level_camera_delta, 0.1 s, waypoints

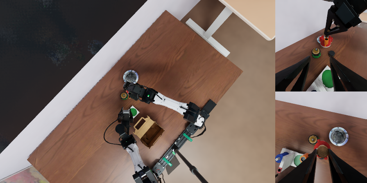R -57 1182 169, -49 84 25, 46 0 89, 29. L -88 1187 42, 2 38 92, 100 -2 -1, 47. Camera 1345, -1 99 13, 100 1 0

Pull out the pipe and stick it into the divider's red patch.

R500501499499500500489 L508496514505507503499
